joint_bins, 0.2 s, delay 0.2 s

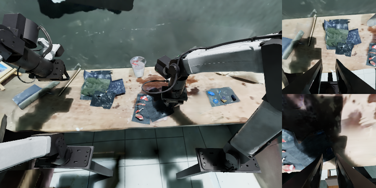R joints 39 100 61 -51 0 43, 228 -125 33, -1 0 -100, -7 -100 0, 33. L joints 3 65 62 -64 2 3, 251 319 191, 40 -1 -91, -1 -100 1, 34. Camera -90 -9 559, 58 4 -81, 2 -100 -3

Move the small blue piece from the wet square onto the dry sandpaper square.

128 130 125 133 128 128 87 128 128 128 128 128 128 90
